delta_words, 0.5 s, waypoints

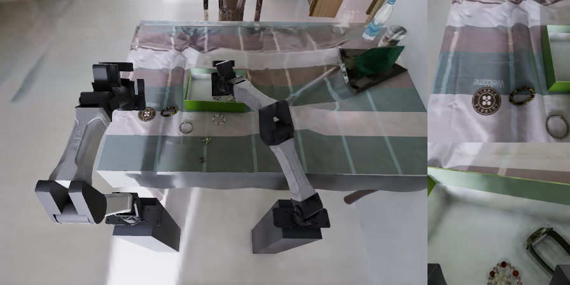R 10 856 755, -31 66 68, 95 20 24, 31. L -286 651 522, 3 66 75, 100 0 -3, 74. Camera 886, 0 87 49, 100 0 0

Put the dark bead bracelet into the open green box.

R left 3 up 7 away 5 tipaway 1 close 1 L right 1 down 2 away 1 tipaway 0
